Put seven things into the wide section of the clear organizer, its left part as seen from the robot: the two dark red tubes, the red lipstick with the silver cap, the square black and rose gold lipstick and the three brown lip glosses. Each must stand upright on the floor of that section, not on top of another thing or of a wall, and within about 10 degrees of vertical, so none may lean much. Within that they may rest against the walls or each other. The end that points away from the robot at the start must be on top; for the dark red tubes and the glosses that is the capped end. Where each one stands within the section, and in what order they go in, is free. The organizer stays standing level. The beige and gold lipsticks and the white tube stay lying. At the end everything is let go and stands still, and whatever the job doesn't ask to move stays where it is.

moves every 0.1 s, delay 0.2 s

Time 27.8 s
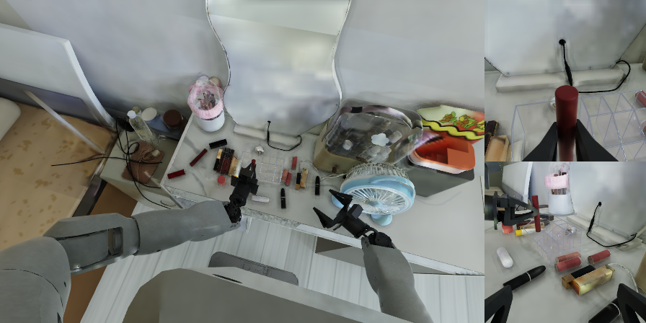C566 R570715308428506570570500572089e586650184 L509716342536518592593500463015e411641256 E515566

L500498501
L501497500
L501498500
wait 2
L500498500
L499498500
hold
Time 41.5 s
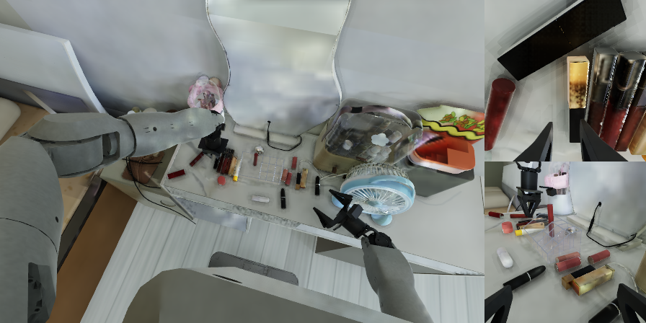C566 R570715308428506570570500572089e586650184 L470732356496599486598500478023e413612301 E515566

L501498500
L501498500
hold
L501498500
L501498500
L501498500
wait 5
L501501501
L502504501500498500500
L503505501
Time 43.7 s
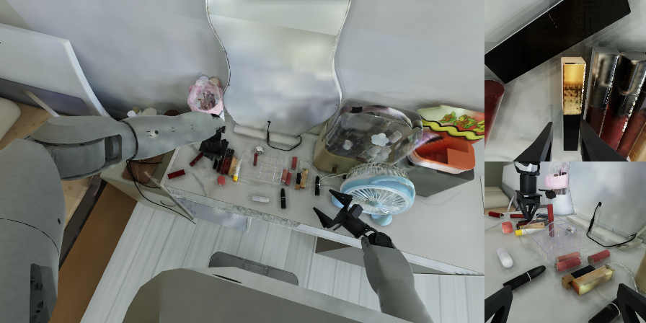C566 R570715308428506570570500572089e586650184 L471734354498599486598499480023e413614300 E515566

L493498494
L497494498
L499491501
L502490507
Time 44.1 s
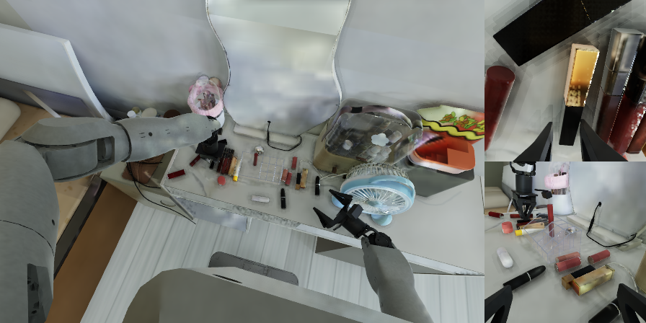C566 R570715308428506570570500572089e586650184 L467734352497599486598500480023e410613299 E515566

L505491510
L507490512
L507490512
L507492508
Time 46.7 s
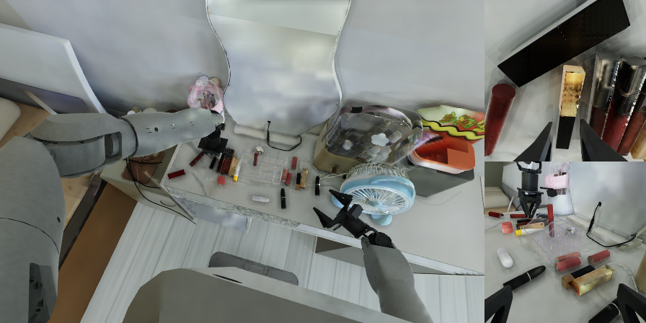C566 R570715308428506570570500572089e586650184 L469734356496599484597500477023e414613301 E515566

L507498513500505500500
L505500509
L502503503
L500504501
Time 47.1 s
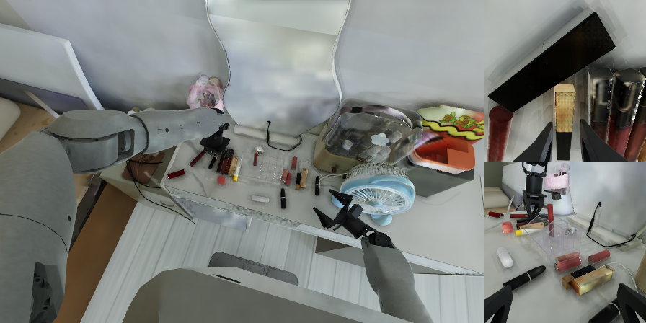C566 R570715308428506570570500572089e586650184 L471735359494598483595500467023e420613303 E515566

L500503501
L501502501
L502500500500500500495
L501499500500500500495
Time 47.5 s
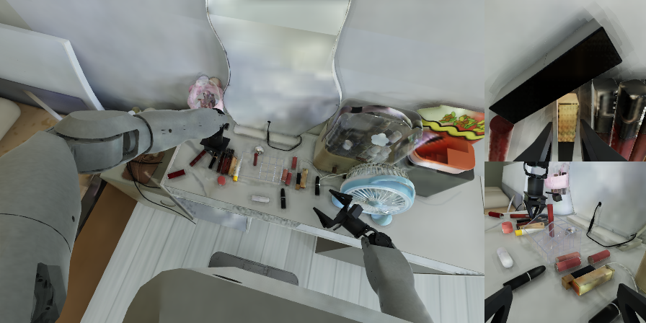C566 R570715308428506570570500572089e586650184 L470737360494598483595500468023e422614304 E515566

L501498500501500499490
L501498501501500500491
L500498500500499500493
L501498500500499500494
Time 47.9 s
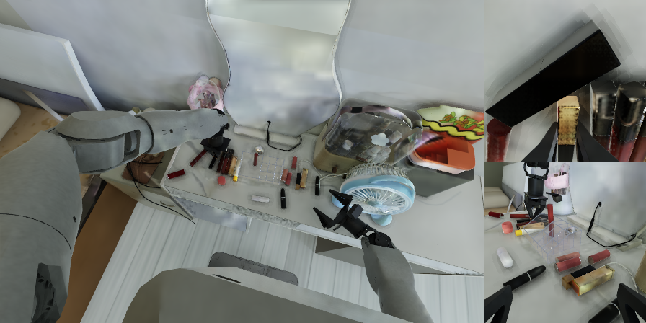C566 R570715308428506570570500572089e586650184 L471737360494598483595500467015e422614304 E515566

L500498500500500500495
L500498500500500500495
L499490498501500499505
L498483497
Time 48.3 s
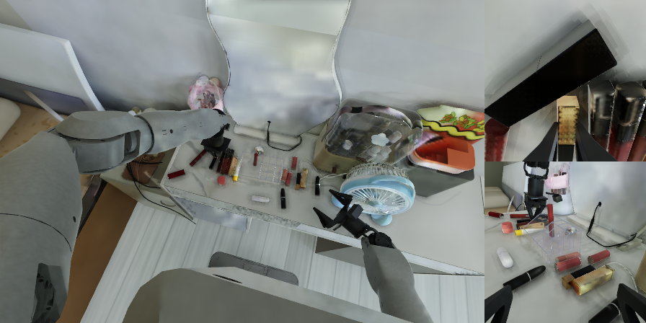C566 R570715308428506570570500572089e586650184 L471737360494598483595500468014e421614303 E515566

L496476491508500497500
L490473489516499495500
L493474484519500493500e442479480
L494477480520501494500e447483476
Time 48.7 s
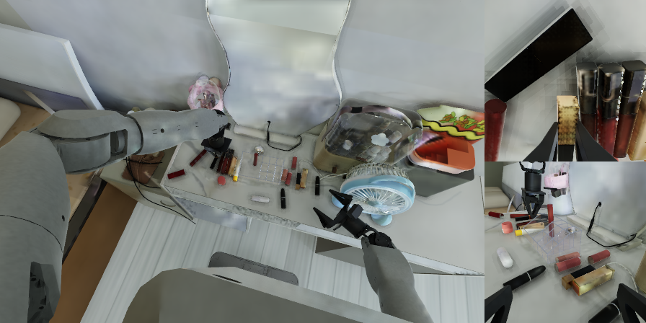C566 R570715308428506570570500572089e586650184 L473731358497599490594499467014e414611302 E515566

L503480480519502494500
L511484481517503493500
L518485486517503492500
L519485486517503493500
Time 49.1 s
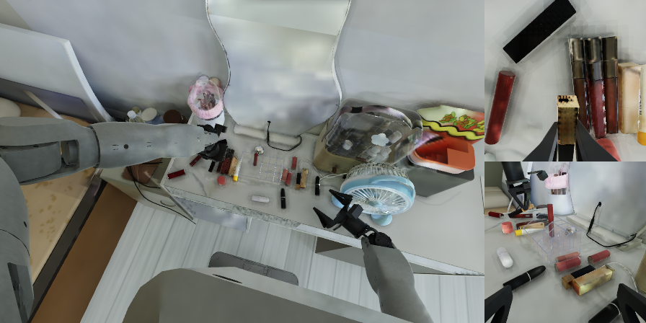C566 R570715308428506570570500572089e586650184 L472723352506598518594500466014e396606294 E515566

L517486487517503493500e486505480
L517487485517504493500e488507479
L515490484517503492500
L515491484516503493500
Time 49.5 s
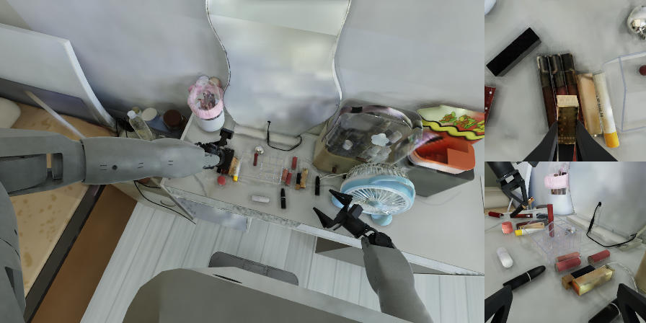C566 R570715308428506570570500572089e586650184 L481718349517591539592500461014e391607289 E515566

L517490488516503493500
L520488491517503492500
L520489493517503491500e502513485
L522491492516503491500e504516484
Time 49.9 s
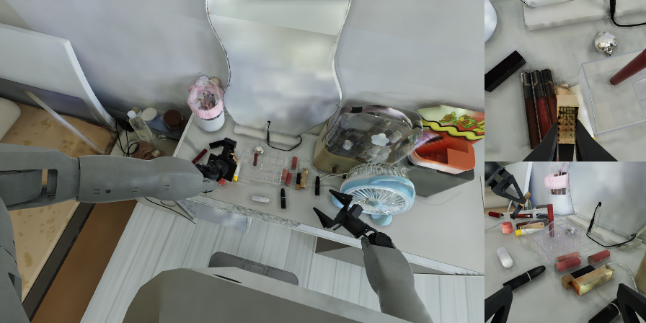C566 R570715308428506570570500572089e586650184 L488713345529573561590501457014e389610283 E515566

L522495489515503491500
L522496490516503491500
L521494494516503491500
R499499499 L522494496516503491500
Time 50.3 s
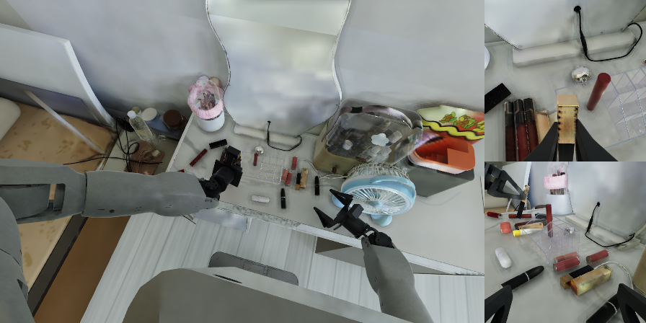C566 R570715309429506570570500571089e586650184 L496709342541551576588500453014e390616278 E515566

R499499499 L523494497516503490500
R499498499 L523494497516503490500e520523486
R499498499 L522501496510503493500e519521486
L518508495505502496500
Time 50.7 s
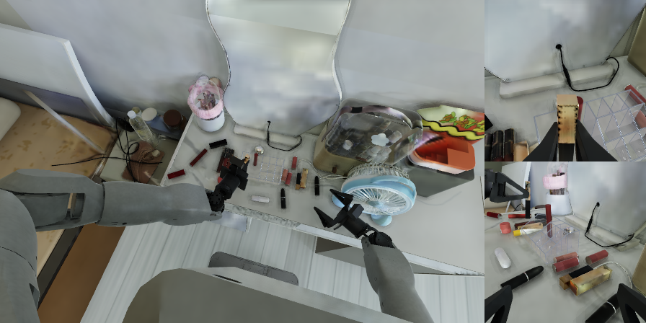C566 R570714309429506570570500571089e586650184 L504706342550526583586500449014e396622275 E515566

L511507496
L506504501
L503505502
L501506503499499500500e505505492
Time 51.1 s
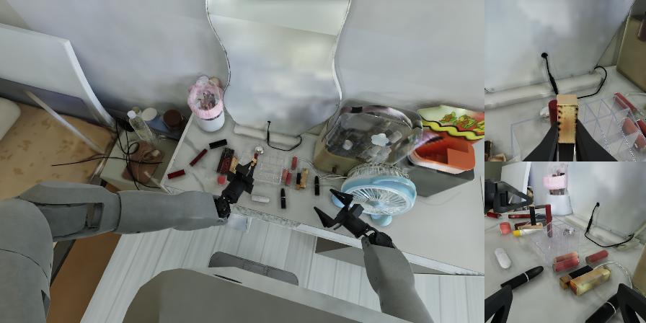C566 R570714309429506570570500571089e586650184 L509709340552518583585500447014e402629272 E515566

L500504502e503505491
L501506498
L502508496
L502507499
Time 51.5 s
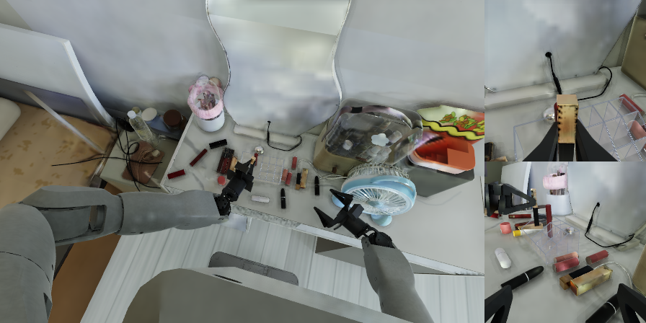C566 R570714309429506570570500571089e586650184 L509711342551517584585500448014e403630270 E515566

L502504501
L502501501
L502499500
L502498500
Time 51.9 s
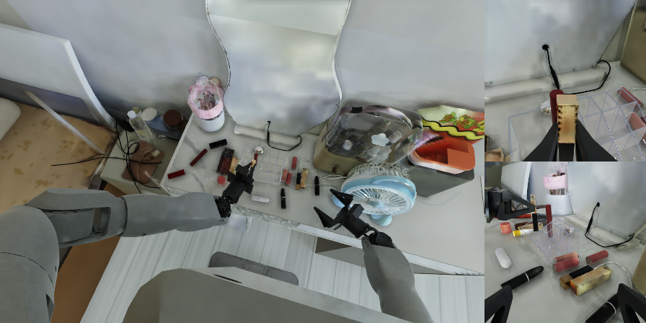C566 R570714309429506570570500571089e586650184 L509714341552518584585500448014e404632269 E515566

L501498500
L501498500
L501498500
L501498500
L501498500
L500498500
L500498500
L500498501
L500498501
hold
L505501503
L510504506
L512507506
L512507506
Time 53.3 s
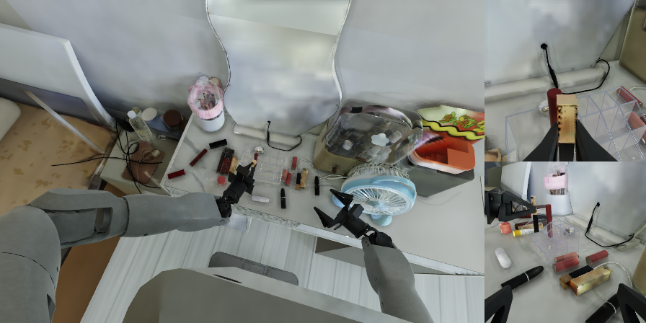C566 R570714309429506570570500571089e586650184 L510714341552518584585500447014e405632269 E515566

L507506506
L502506505
L500505503e505505492
L499504503e504505491
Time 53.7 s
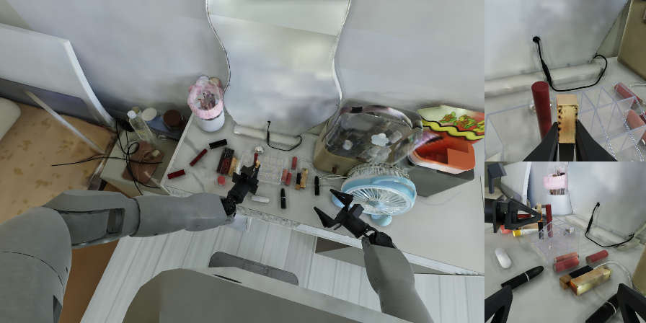C566 R570714309429506570570500571089e586650184 L514719342552518583585500447014e411635269 E515566

L500503500
L501505494
L501502496500501501514
L500500499500501501508
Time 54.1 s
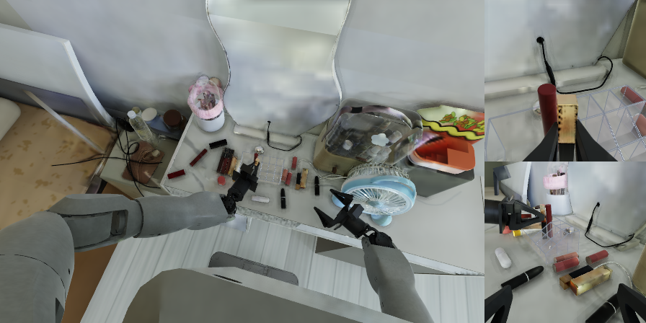C566 R570714309429506570570500571089e586650184 L513720345551517584585499448014e412637267 E515566

hold
hold
hold
hold
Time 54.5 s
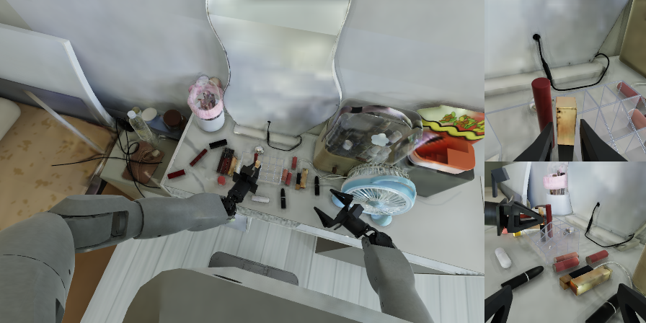C566 R570714309429506570570500571089e586650184 L514721344552518583585500447023e412637267 E515566

L498498497
L495497492
L490494483
L484493476e479495482
L476498486493498505500e473490487
L469505499485496509500
L469500510483496510500
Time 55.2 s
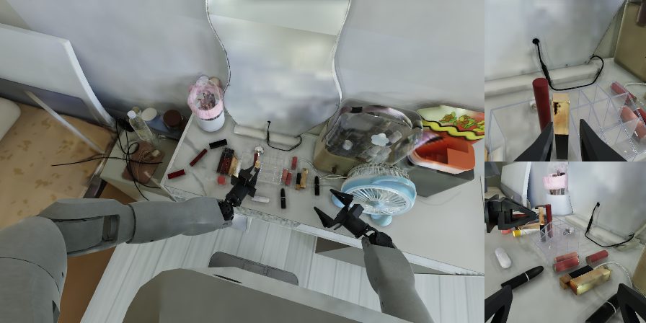C566 R570714309429506570570500571089e586650184 L511718338552519583585500447023e407635265 E515566

L470492519485495509500
L473491520485495509500
L476494516485496509500
L478495513484496508500
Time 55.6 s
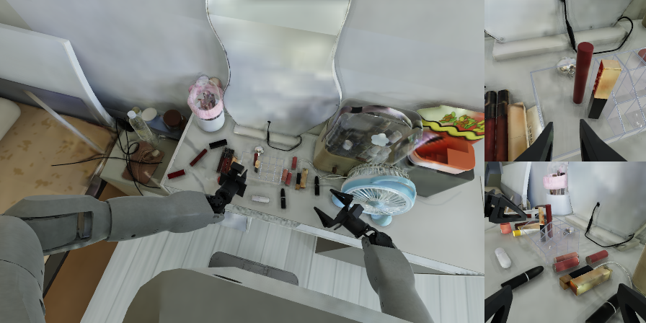C566 R570714309429506570570500571089e586650184 L499721340542546578588500453023e397629265 E515566

L479495512484496508500e489487506
L481494513484496508500e493489506
L482496511484496507500
L484498507483496507500
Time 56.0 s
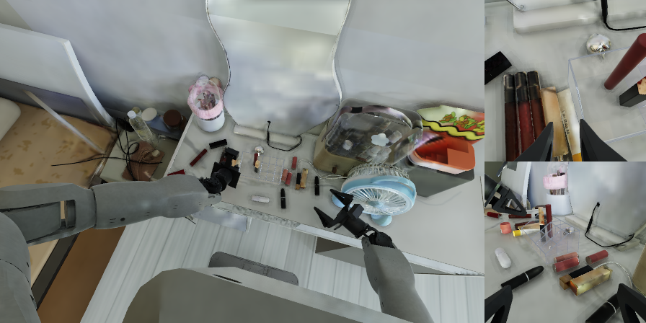C566 R570714309429506570570500571089e586650184 L491722343532566568591500457023e393624268 E515566

L485497510483496508500
L487494513483495507500
L490492515484495506500
L489495514484495506500
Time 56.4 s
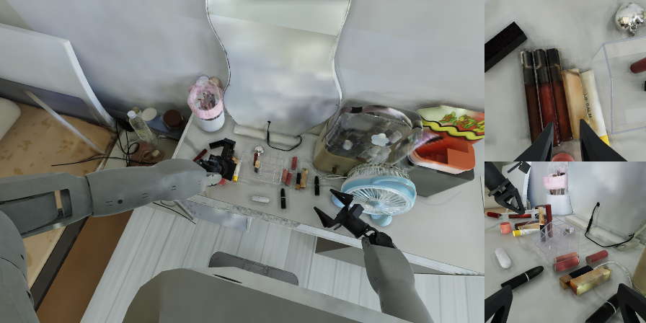C566 R570714309429506570570500571089e586650184 L484722345519586547593500463023e392621273 E515566

L493497510483496506500
L495497509482496505507
L496496510482496505507
L495495513483495505506
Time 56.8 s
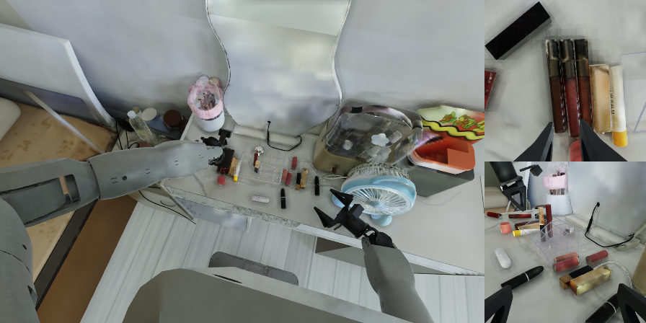C566 R570714309429506570570500571089e586650184 L478722349508597524595500469023e396620279 E515566

L495495512483495505500
L497500511484496504500
L498504511485497503500e525491529
L501506510491498502500e519487527
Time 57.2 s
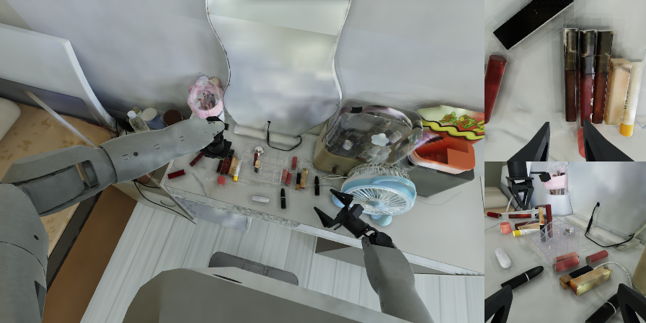C566 R570714309429506570570500571089e586650184 L474722351499600498597500476029e404621285 E515566

L501504511496500501500e514487523
L503501515499500500495
L503501511499500500495
L503502504499500500495
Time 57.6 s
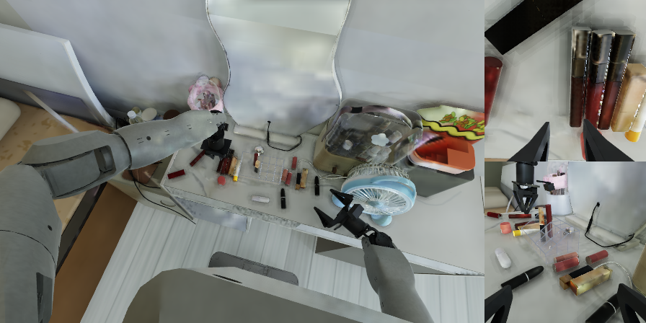C566 R570714309429506570570500571089e586650184 L473726353496599486597500478028e410619293 E515566

L504503501e505487514
L502504501e505484517
L500500508500500501500
L502495516
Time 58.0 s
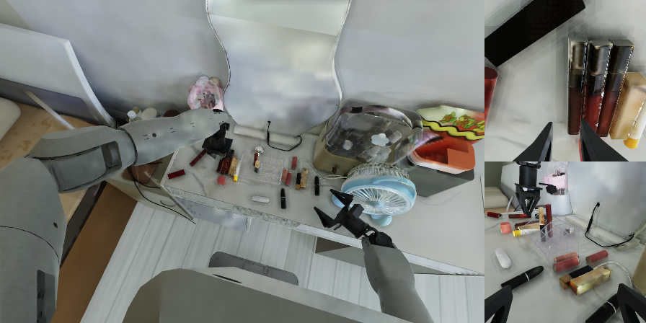C566 R570714309429506570570500571089e586650184 L474729352496599483597500477024e413618295 E515566

L504498512500499500500
L505503503e509492511
L504502500e506491509
L502497503
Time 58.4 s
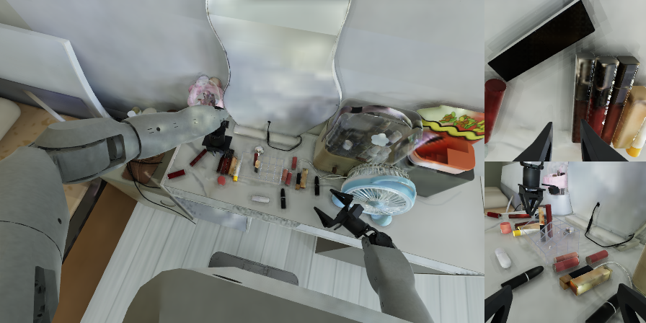C566 R570714309429506570570500571089e586650184 L474730356495598483598501478024e415616299 E515566

L503493508
L501495506
L500497502
L500498501
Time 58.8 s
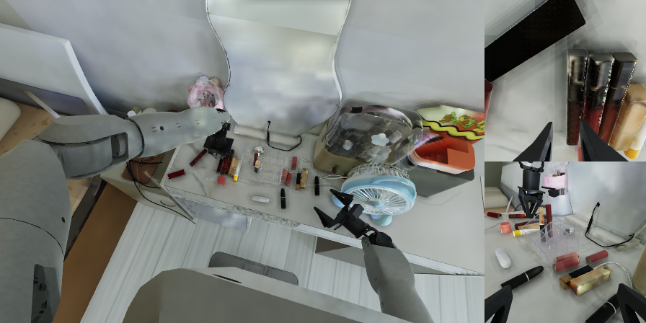C566 R570714309429506570570500571089e586650184 L475731355496598482597500478024e417614301 E515566

L500498501
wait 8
L500504501
L500510501
L500511499
L502509493
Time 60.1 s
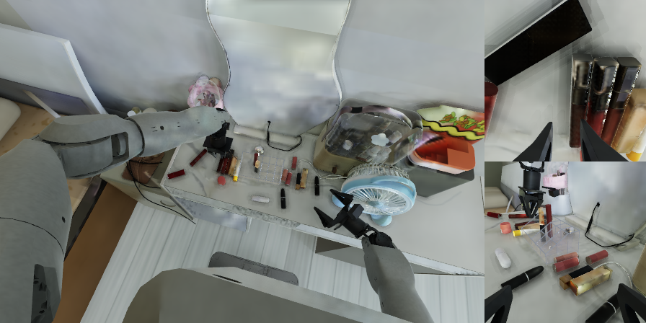C566 R570714309429506570570500571089e586650184 L474732357495598483598501478024e417614301 E515566

L500505492e499496502
L496503490e496494502
L493501490
L491501488
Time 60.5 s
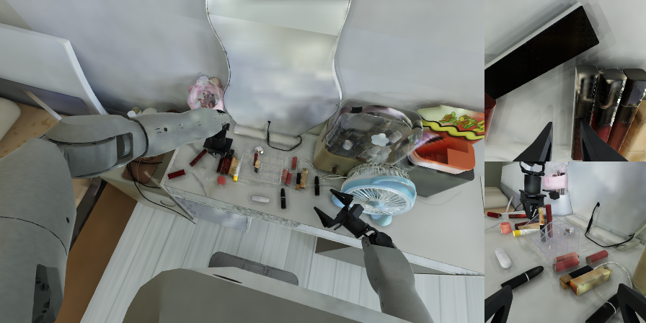C566 R570714309429506570570500571089e586650184 L474734357495599484598501478024e418615301 E515566

L489501490
L488501490
L492500491
L496499492
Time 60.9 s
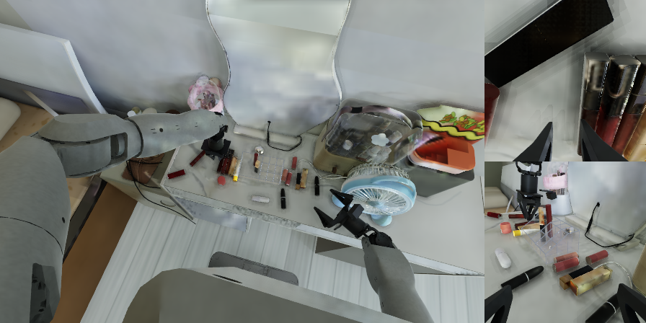C566 R573710312429506571571500571089e588645187 L475729358495599484597501477024e419609305 E515566

L499496495
L501493498
L505492505
L508493510
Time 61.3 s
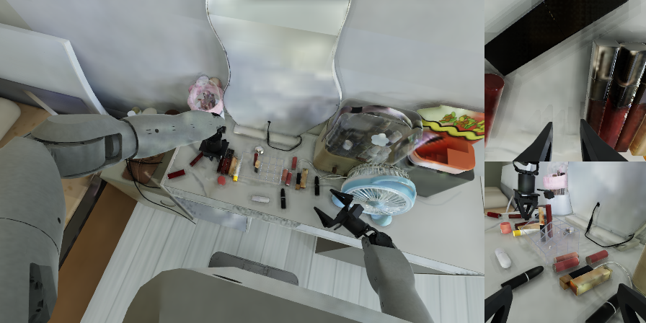C566 R573710312429506571571500571089e588645187 L474728357496599483597500477024e417608305 E515566

L511492514
L513492513
L512494508
L509496505
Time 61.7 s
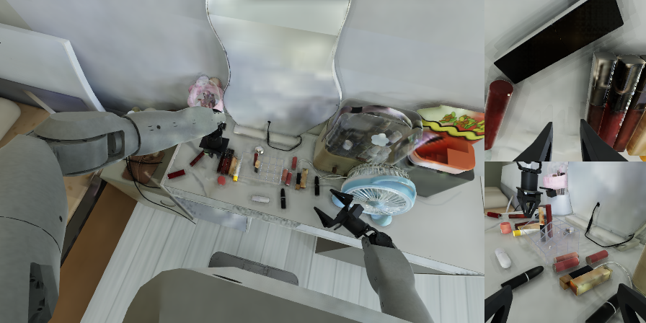C566 R573710312429506571571500571089e588645187 L475727360495598483597501477024e419608306 E515566

L505497503
L503500502
L502502501
L502504499
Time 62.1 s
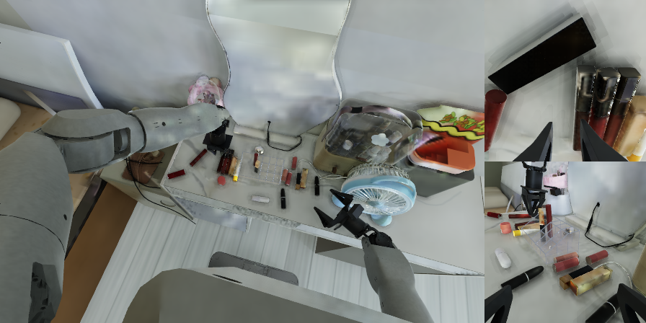C566 R573710312429506571571500571089e588645187 L478726363495598483597501477023e421608307 E515566

L502505497
L502503497
L502501497
L501500497
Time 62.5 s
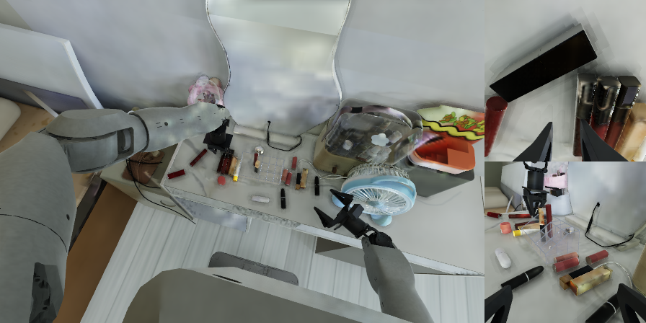C566 R573710312429506571571500571089e588645187 L478727364495599484597501478023e423608308 E515566

L501500497
L501500497
L500500498
L500500498
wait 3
